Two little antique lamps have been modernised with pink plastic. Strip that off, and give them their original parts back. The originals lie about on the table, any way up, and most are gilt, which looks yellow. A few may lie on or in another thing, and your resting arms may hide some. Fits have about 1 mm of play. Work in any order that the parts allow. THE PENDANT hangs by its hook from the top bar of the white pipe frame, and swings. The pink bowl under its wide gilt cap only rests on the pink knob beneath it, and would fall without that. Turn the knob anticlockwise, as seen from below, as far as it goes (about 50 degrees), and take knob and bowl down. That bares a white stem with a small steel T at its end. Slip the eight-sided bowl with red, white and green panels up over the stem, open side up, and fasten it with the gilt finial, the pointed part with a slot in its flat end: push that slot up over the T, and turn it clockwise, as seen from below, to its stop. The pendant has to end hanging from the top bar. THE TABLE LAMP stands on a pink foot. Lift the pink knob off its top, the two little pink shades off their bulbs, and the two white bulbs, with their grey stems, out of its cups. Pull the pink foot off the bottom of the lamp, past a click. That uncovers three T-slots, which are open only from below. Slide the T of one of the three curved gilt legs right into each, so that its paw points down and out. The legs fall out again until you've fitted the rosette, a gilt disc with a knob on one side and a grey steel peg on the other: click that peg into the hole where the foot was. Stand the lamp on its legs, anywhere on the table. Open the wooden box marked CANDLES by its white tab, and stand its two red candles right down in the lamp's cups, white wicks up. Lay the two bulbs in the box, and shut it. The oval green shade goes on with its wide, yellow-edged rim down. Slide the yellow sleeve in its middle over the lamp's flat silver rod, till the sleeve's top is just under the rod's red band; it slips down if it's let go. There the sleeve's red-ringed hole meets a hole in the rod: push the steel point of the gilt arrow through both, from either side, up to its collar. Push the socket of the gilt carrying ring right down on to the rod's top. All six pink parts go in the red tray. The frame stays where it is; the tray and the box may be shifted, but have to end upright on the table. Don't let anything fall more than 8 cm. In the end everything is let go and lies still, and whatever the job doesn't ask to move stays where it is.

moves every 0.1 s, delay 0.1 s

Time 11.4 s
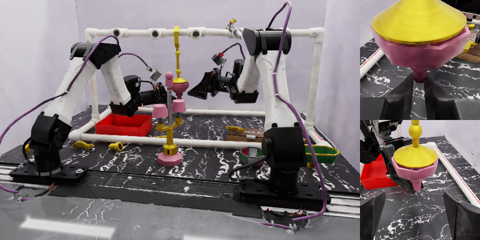C518 R510552512407492536537499593092 L500566519598489517517500401018

R493502506 L497503497498522502490
R485501509 L497496501501517501490
R477500512499503499500 L496491503503511500490
R472501514499503499500 L495488503504506499490
